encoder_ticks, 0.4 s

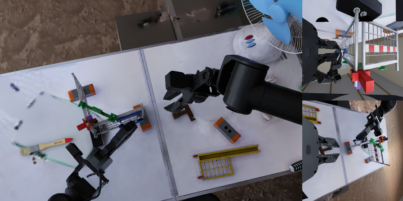R joints -46 -57 59 -112 -30 52 41, 458 -149 115, 15 45 -88, 96 -28 2, 27. L joints 1 18 -13 -84 91 46 -22, 421 -7 112, 48 -88 0, 1 1 100, 14. Camera 150 21 1112, 32 -11 -94, -33 -94 0
1522,1405,2717,773,1705,2637,2515,27,2057,2254,1897,1094,3083,2570,1795,14

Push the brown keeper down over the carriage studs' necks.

1522,1405,2717,773,1705,2637,2515,27,2043,2272,1868,1102,3105,2544,1794,12
